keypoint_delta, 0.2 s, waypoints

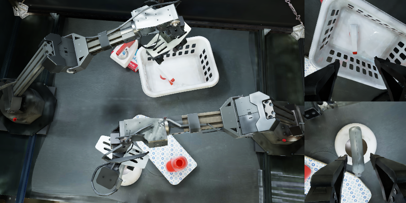R -84 827 40, -13 94 -31, -92 0 40, 37. L 61 779 387, -1 100 2, 77 0 64, 61. Camera 956, 1 96 28, 100 -1 0

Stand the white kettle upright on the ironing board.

R502500500505500499496500501 L500500500503500503497500497
